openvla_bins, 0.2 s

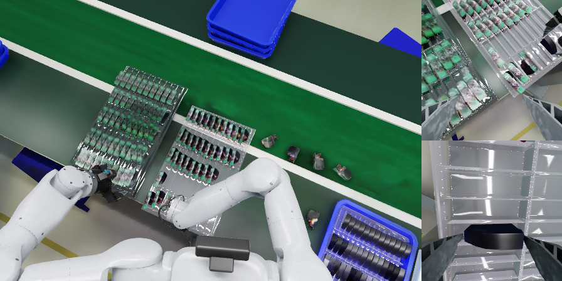R -78 300 1196, 6 21 98, 37 -91 17, 73. L -337 160 1060, 35 10 93, 55 79 -29, 82. Camera 1258, 1 -35 -94

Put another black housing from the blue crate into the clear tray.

128 126 122 128 128 128 248 128 128 128 128 128 128 255
